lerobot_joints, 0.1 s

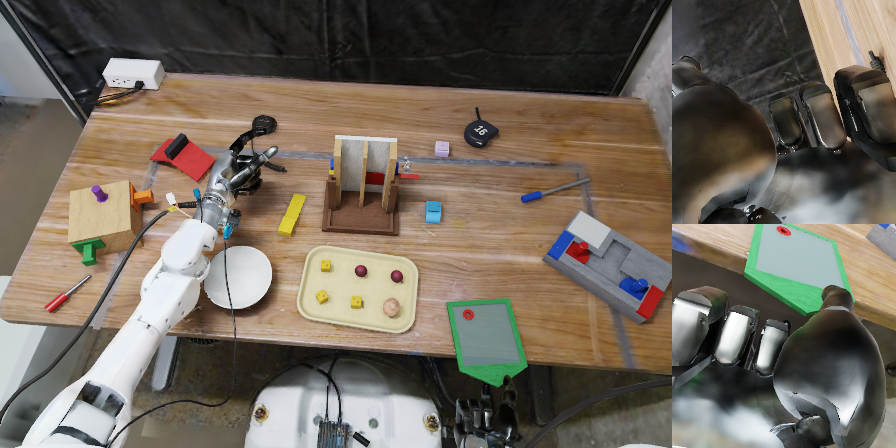R joints -30 -70 -105 -144 -137 73 65, 242 -270 1, 94 -33 -12, -1 -36 93, 52, tips 0 -127 246, -1 -191 247, 13 -139 144, 30 -147 139, 45 -146 122. L joints 49 30 23 -76 -36 -14 -3, 663 179 157, 47 -87 16, 80 34 -49, 95, tips -53 107 239, -57 218 239, -17 145 149, 0 151 138, 18 158 128. Camera 38 19 900, 52 2 -86, 4 -100 0
{"right_j1.pos": -29.8, "right_j2.pos": -69.6, "right_j3.pos": -105.1, "right_j4.pos": -144.1, "right_j5.pos": -137.5, "right_j6.pos": 72.6, "right_j7.pos": 64.9, "right_grip.pos": 55, "right_thumb_x.pos": -0.5, "right_thumb_y.pos": -127.1, "right_thumb_z.pos": 246.1, "right_index_x.pos": -0.6, "right_index_y.pos": -191.3, "right_index_z.pos": 247.2, "right_middle_x.pos": 12.8, "right_middle_y.pos": -139.4, "right_middle_z.pos": 143.8, "right_ring_x.pos": 29.6, "right_ring_y.pos": -146.9, "right_ring_z.pos": 139.5, "right_little_x.pos": 45.3, "right_little_y.pos": -146.0, "right_little_z.pos": 122.3, "left_j1.pos": 48.6, "left_j2.pos": 30.2, "left_j3.pos": 22.8, "left_j4.pos": -75.5, "left_j5.pos": -36.0, "left_j6.pos": -14.2, "left_j7.pos": -2.5, "left_grip.pos": 100, "left_thumb_x.pos": -52.7, "left_thumb_y.pos": 106.7, "left_thumb_z.pos": 239.5, "left_index_x.pos": -56.9, "left_index_y.pos": 217.6, "left_index_z.pos": 239.5, "left_middle_x.pos": -16.8, "left_middle_y.pos": 145.1, "left_middle_z.pos": 148.8, "left_ring_x.pos": -0.3, "left_ring_y.pos": 151.4, "left_ring_z.pos": 137.6, "left_little_x.pos": 18.1, "left_little_y.pos": 158.0, "left_little_z.pos": 127.7}

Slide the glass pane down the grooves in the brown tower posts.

{"right_j1.pos": -28.5, "right_j2.pos": -69.9, "right_j3.pos": -105.2, "right_j4.pos": -144.2, "right_j5.pos": -137.9, "right_j6.pos": 72.5, "right_j7.pos": 63.3, "right_grip.pos": 54, "right_thumb_x.pos": -0.5, "right_thumb_y.pos": -127.1, "right_thumb_z.pos": 246.1, "right_index_x.pos": -0.6, "right_index_y.pos": -191.4, "right_index_z.pos": 247.2, "right_middle_x.pos": 12.8, "right_middle_y.pos": -139.4, "right_middle_z.pos": 143.8, "right_ring_x.pos": 29.6, "right_ring_y.pos": -146.9, "right_ring_z.pos": 139.5, "right_little_x.pos": 45.3, "right_little_y.pos": -146.0, "right_little_z.pos": 122.2, "left_j1.pos": 48.6, "left_j2.pos": 30.2, "left_j3.pos": 22.8, "left_j4.pos": -75.5, "left_j5.pos": -36.0, "left_j6.pos": -14.2, "left_j7.pos": -2.5, "left_grip.pos": 100, "left_thumb_x.pos": -52.7, "left_thumb_y.pos": 106.6, "left_thumb_z.pos": 239.5, "left_index_x.pos": -56.9, "left_index_y.pos": 217.6, "left_index_z.pos": 239.5, "left_middle_x.pos": -16.8, "left_middle_y.pos": 145.1, "left_middle_z.pos": 148.8, "left_ring_x.pos": -0.3, "left_ring_y.pos": 151.4, "left_ring_z.pos": 137.6, "left_little_x.pos": 18.1, "left_little_y.pos": 158.0, "left_little_z.pos": 127.6}
